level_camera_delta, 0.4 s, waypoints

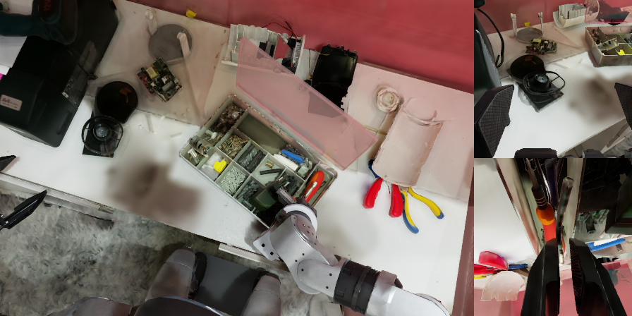R 119 698 85, 20 88 43, -73 -16 67, 8. L -352 597 119, 67 28 69, 72 -2 -69, 82. Camera 760, 0 97 25, 100 0 0

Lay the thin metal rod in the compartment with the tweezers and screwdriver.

R496521502501499500492 L500500500
